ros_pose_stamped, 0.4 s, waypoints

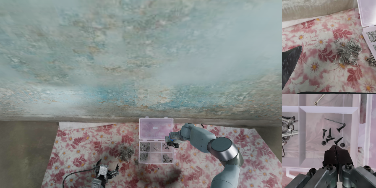R 481 -176 23, -3 26 -97, 99 13 0, 2. L 310 204 226, 82 -14 -56, -16 -99 0, 101. Camera 73 21 1469, 49 2 -87, 6 -100 1
right_pose: {position: {x: 0.4809, y: -0.1757, z: 0.0231}, orientation: {x: -0.653, y: -0.746, z: -0.088, w: 0.098}}
right_gripper: {position: 0.0022}
left_pose: {position: {x: 0.3098, y: 0.2045, z: 0.2261}, orientation: {x: 0.880, y: -0.070, z: 0.469, w: 0.040}}
left_gripper: {position: 0.1014}

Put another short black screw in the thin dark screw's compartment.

right_pose: {position: {x: 0.4807, y: -0.1766, z: 0.0202}, orientation: {x: -0.654, y: -0.745, z: -0.087, w: 0.098}}
right_gripper: {position: 0.0149}
